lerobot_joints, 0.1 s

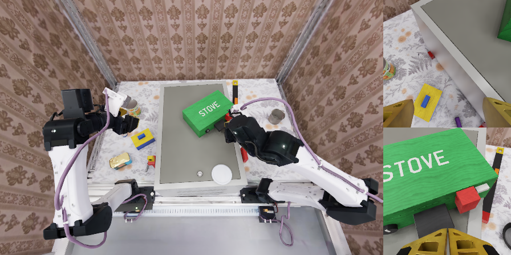R joints 56 59 70 -54 33 27, 222 -128 299, 79 22 -58, 26 -96 0, 0. L joints 2 60 89 -77 28 27, 234 249 345, 63 -40 -67, -54 -84 0, 59. Camera -108 3 845, 50 3 -87, 0 -100 -3
{"right_j1.pos": 56.2, "right_j2.pos": 59.0, "right_j3.pos": 70.2, "right_j4.pos": -54.4, "right_j5.pos": 33.2, "right_j6.pos": 27.4, "right_grip.pos": 0, "left_j1.pos": 2.3, "left_j2.pos": 60.4, "left_j3.pos": 89.1, "left_j4.pos": -76.6, "left_j5.pos": 27.8, "left_j6.pos": 27.2, "left_grip.pos": 64}

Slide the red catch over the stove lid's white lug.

{"right_j1.pos": 55.0, "right_j2.pos": 58.7, "right_j3.pos": 68.8, "right_j4.pos": -51.8, "right_j5.pos": 32.1, "right_j6.pos": 25.9, "right_grip.pos": 0, "left_j1.pos": 2.4, "left_j2.pos": 60.4, "left_j3.pos": 88.9, "left_j4.pos": -77.0, "left_j5.pos": 27.6, "left_j6.pos": 27.1, "left_grip.pos": 65}
